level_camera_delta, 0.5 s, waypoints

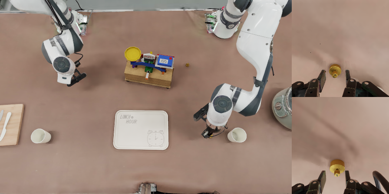R -490 1009 541, -30 87 40, -79 1 -62, 36. L 337 1012 142, 15 97 -18, 79 -1 61, 37. Camera 1050, -2 94 33, 100 2 0

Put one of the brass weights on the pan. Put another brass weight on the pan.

R499501500500501500501 L501504494498501499500
